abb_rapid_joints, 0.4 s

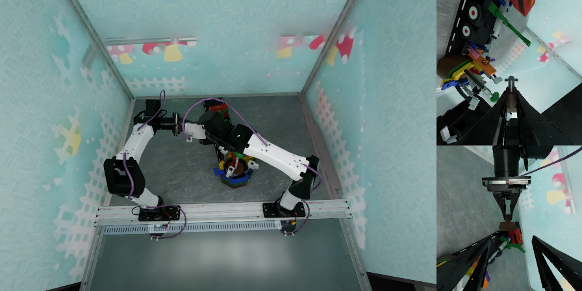R joints 59 96 100 -41 19 -46, 293 74 312, 66 48 -57, 69 -11 71, 63. L joints -4 93 76 -36 67 -80, 356 124 246, 17 -94 -31, 69 -11 72, 14. Camera -148 6 953, 48 0 -88, -2 -100 -1
T_ROB_R: MoveAbsJ [58.9,96.0,100.2,-41.1,18.6,-46.5], vmax, fine, tool0;
T_ROB_R: g_MoveTo 62.8;
T_ROB_L: MoveAbsJ [-4.3,92.7,75.6,-36.0,66.9,-80.1], vmax, fine, tool0;
T_ROB_L: g_MoveTo 14.3;

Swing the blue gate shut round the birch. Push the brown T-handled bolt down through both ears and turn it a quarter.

T_ROB_R: MoveAbsJ [57.2,99.4,97.0,-33.9,16.8,-47.7], vmax, fine, tool0;
T_ROB_R: g_MoveTo 62.4;
T_ROB_L: g_MoveTo 0.0;
